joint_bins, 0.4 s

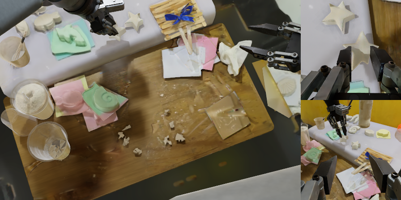R joints -123 26 79 125 60 -11 -37, 388 -221 257, 60 72 -34, 77 -64 0, 49. L joints 130 71 -67 -75 -77 14 44, 556 41 102, 1 -38 -93, -100 -1 -1, 25. Camera 108 56 920, 28 -7 -96, -23 -97 0

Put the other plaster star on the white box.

128 128 128 128 128 128 128 124 138 129 126 145 135 121 138 24
